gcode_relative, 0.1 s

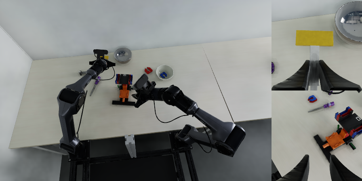R 206 -58 288, 42 59 -69, 76 -64 -9, 28. L 529 138 159, 67 5 -74, -7 -99 -13, 13. Camera -156 -33 998, 47 -3 -88, -9 -100 -1

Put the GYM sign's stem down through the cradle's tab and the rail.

T1 G91 G1 X0.0 Y0.0 Z0.0 A0.0 B0.0 C0.0 S27.8
T2 G91 G1 X-3.6 Y-1.4 Z9.4 A1.5 B-1.5 C-3.2 S0.0
